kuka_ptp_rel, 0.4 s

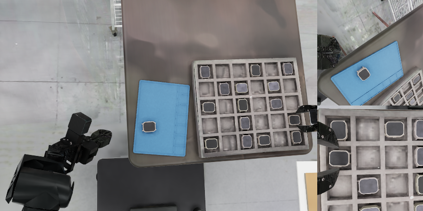R joints -30 -59 58 -50 11 -17 50, 336 -506 -107, 0 15 -99, 100 4 0, 45. L joints 19 31 -3 -107 14 49 -38, 294 228 -84, 28 -52 -81, -56 -77 30, 0. Camera 281 190 843, 12 -15 -98, -2 -99 14

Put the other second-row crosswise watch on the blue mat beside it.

R: PTP_REL {A1 -0.38, A2 1.13, A3 0.28, A4 2.02, A5 0.51, A6 -0.85, A7 -0.50}
R: GRIP(44.0)
